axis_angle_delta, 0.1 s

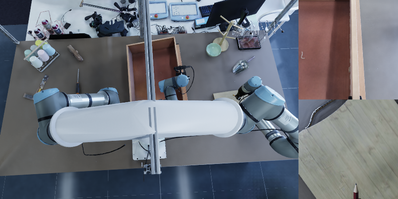R 316 -753 72, -1 -1 -100, -86 52 0, 6. L 449 -281 194, 44 -13 -89, 3 -99 16, 11. Camera -170 -5 1633, 31 -1 -95, -6 -100 0

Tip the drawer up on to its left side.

right position: 0.0 0.0 0.0; rotation: 0.81 -0.39 0.44 0.1; gripper: 0.0
left position: 0.1 1.2 2.3; rotation: -1.00 -0.08 0.00 3.5; gripper: 0.0
